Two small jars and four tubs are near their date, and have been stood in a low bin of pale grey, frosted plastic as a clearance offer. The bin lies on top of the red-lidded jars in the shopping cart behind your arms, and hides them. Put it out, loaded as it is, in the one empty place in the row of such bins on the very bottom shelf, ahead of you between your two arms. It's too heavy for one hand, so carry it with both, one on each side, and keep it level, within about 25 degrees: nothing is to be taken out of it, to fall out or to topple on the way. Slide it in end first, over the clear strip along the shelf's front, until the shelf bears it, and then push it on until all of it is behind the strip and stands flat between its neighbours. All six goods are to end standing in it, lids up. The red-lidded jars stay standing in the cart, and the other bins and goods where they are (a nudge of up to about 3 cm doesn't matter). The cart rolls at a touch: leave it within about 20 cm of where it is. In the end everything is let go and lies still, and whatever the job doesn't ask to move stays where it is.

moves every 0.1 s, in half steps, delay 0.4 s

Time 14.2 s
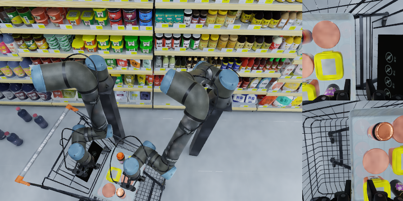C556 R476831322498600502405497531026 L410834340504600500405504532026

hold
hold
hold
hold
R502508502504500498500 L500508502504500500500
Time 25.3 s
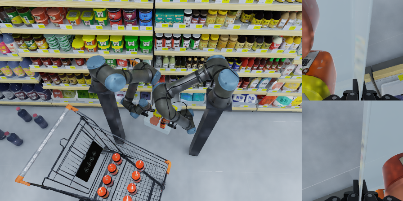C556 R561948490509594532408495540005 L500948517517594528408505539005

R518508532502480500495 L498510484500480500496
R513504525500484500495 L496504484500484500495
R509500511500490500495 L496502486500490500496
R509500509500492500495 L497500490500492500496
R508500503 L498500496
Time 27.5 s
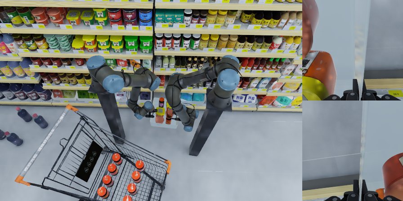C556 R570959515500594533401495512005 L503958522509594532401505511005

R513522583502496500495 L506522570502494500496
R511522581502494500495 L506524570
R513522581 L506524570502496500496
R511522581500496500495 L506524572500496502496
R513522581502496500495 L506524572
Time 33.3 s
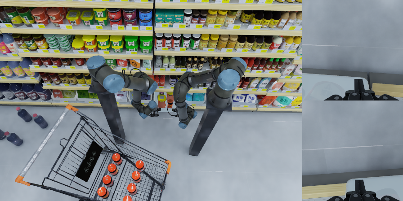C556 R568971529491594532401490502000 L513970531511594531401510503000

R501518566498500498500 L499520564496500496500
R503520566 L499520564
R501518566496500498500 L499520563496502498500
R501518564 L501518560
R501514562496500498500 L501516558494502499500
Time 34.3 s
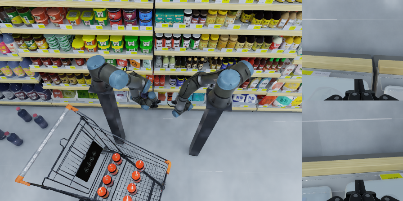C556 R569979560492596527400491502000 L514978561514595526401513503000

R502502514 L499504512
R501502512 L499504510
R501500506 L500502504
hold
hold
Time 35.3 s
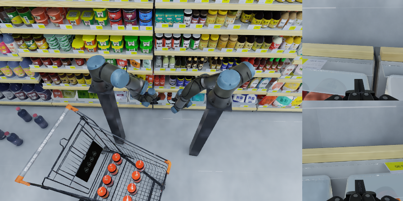C556 R570980567492596526400492503000 L514980568514596525401514503000

R501496490 L499498488
R500492480 L500494480
R499478460504500498540 L497480460504500502540
R498468450508500499540 L496468450508498503540
R503444433518502496540 L492446430519498506540
R506428427526502497540 L490428427527498507540
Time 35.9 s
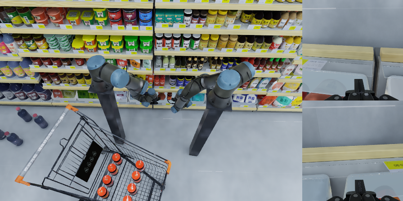C556 R570980565492596526400491503000 L514980566515596524401514503000

R510412426536502494540 L487414425537498510540
R511408434542500493540 L487408435543496509540
R510410449545502493534 L488410447547496509534
R507412457545502493520 L489414457547496509521
R507428469542502493508 L493428471541498507508
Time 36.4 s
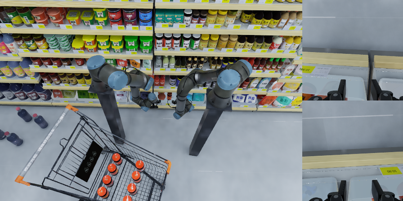C556 R571967551495591540400493503054 L512967552510592539400509504054

R509440475535500492500 L494438479537498506500
R506460485527500493500 L492458487527500505500
R505468489520500496500 L495468489523500503500
R503486494510500497500 L495484494510500501500
R504494498 L497494494
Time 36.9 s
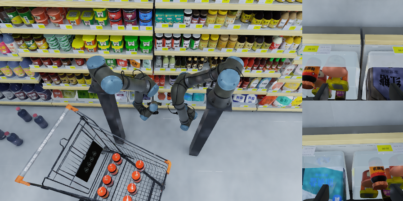C556 R573949542501573568400498503087 L510949543503573568400502503088

L496502498
hold
hold
hold
hold
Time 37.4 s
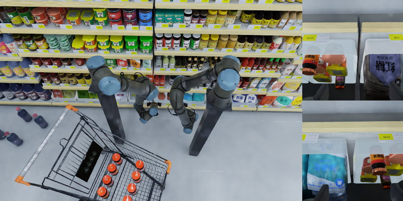C556 R574945541502567574400500502087 L509945542502567574400500503088

hold
hold
hold
hold
hold
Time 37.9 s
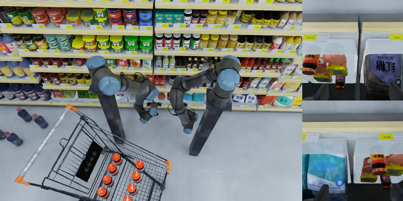C556 R574945541502567574400500502087 L509945542502567574400500503088

hold
hold
hold
hold
hold
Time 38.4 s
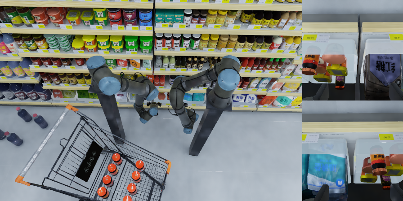C556 R574945541502567574400501502087 L509945542502567574400500503088

done
